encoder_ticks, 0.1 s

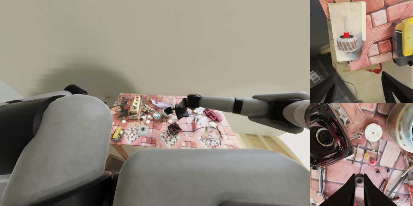R joints -47 42 -71 -106 -14 45 -59, 453 -112 80, 1 5 -100, 99 13 1, 10. L joints -20 86 -28 -113 51 67 -24, 379 426 127, -1 -1 -100, -39 -92 1, 59. Torso joints 600. Base. Camera 64 60 633, 70 0 -72, 0 -100 0
1511,2529,1237,842,1887,2565,1377,10,1817,3024,1726,768,2628,2805,1776,59,600,0,0,2048

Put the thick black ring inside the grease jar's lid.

1510,2432,1218,865,1865,2609,1354,6,1817,3024,1726,768,2628,2805,1776,60,600,0,0,2047
